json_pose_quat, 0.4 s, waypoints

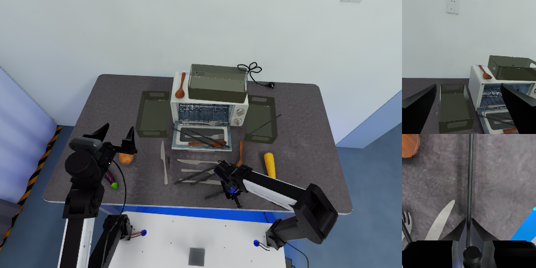R 184 -117 24, 11 4 -99, -92 -37 -12, 5. L 269 275 359, 98 -18 -8, -17 -98 12, 88. Camera -90 8 939, 52 0 -85, 4 -100 2
{"right": {"position": [0.184, -0.117, 0.024], "rotation": [0.049, -0.827, 0.559, -0.036], "gripper": 0.005}, "left": {"position": [0.269, 0.275, 0.359], "rotation": [0.100, 0.733, -0.021, 0.672], "gripper": 0.088}}

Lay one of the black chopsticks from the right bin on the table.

{"right": {"position": [0.183, -0.118, 0.024], "rotation": [0.051, -0.824, 0.563, -0.038], "gripper": 0.022}}
